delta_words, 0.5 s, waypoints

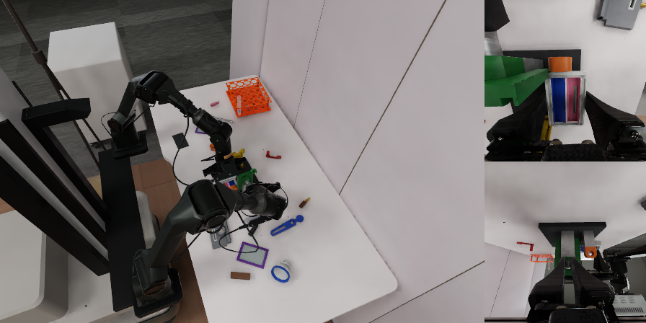R 30 867 576, -29 64 71, -93 0 -38, 11. L -57 912 641, 5 99 -12, -93 0 -38, 60. Camera 959, 0 78 63, 100 0 0

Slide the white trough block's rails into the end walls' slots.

R right 0 close 11 L right 5 down 3 away 2 tipaway 0 close 40
